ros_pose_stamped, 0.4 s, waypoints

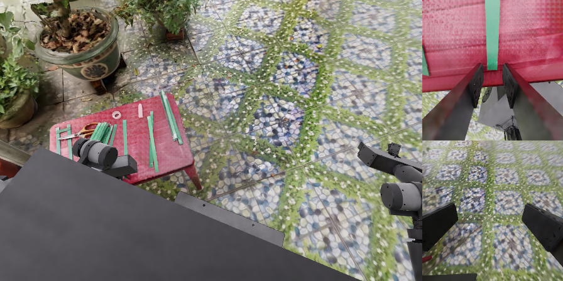R 613 -402 183, 72 -3 -69, -3 -100 0, 86. L 227 459 22, 0 0 -100, 56 -83 0, 25. Base. Head 23 63. Camera 147 30 842, 40 17 -90, 37 -93 -1
right_pose: {position: {x: 0.6132, y: -0.4015, z: 0.1834}, orientation: {x: 0.920, y: -0.016, z: 0.391, w: 0.007}}
right_gripper: {position: 0.0860}
left_pose: {position: {x: 0.2267, y: 0.4593, z: 0.0216}, orientation: {x: -0.957, y: -0.291, z: 0.001, w: 0.002}}
left_gripper: {position: 0.0245}
base: {forward: 0.0000, left: 0.0000, turn_left: 0.000}
head: {pan: 0.400, tilt: 1.100}

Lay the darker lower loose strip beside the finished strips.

right_pose: {position: {x: 0.6132, y: -0.4017, z: 0.1833}, orientation: {x: 0.920, y: -0.015, z: 0.391, w: 0.007}}
left_pose: {position: {x: 0.1975, y: 0.4925, z: 0.0345}, orientation: {x: -0.970, y: -0.242, z: 0.006, w: -0.001}}
left_gripper: {position: 0.0241}
head: {pan: 0.399, tilt: 1.100}
